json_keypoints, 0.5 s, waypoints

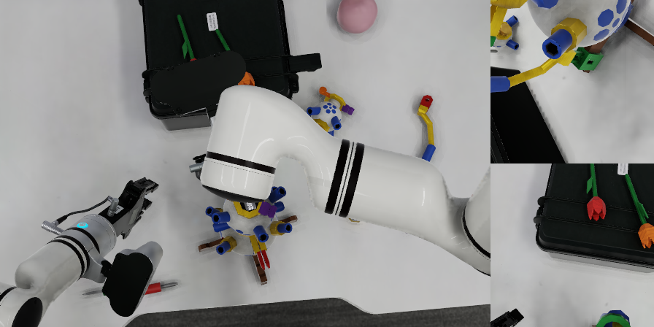R 385 38 197, 26 5 -96, 26 -97 2, 9. L 368 168 68, 53 -35 -77, -65 41 -64, 29. Camera 160 27 977, 27 -1 -96, -5 -100 0
{"right": {"points": [353.3, 32.0, 312.1, 381.4, 51.5, 196.2, 388.8, 23.6, 196.9]}, "left": {"points": [303.9, 210.1, 160.3, 351.9, 178.4, 52.3, 383.8, 158.4, 83.3]}}

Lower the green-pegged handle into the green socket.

{"right": {"points": [354.5, 31.4, 308.1, 383.7, 46.7, 192.3, 388.7, 27.4, 192.7]}, "left": {"points": [304.0, 210.1, 160.4, 351.7, 178.6, 52.0, 384.2, 158.2, 83.7]}}
